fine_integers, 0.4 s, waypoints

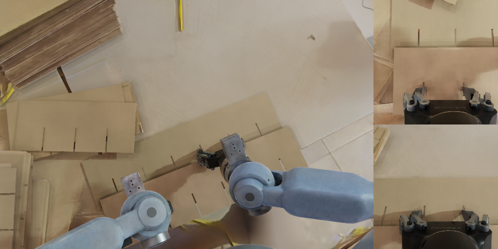R 407 -183 9, 56 -6 -83, -11 -99 0, 79. L 321 50 23, 14 -2 -99, -10 -99 1, 74. Camera 122 49 1292, 27 -14 -95, -47 -88 0
40689,-18323,900,29682,-1588,9122,7860,32081,5008,2286,31171,-1599,2239,7395

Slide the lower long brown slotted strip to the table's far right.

40593,-19496,681,29687,-1591,9059,7750,32068,5006,2282,31165,-1596,2259,6484
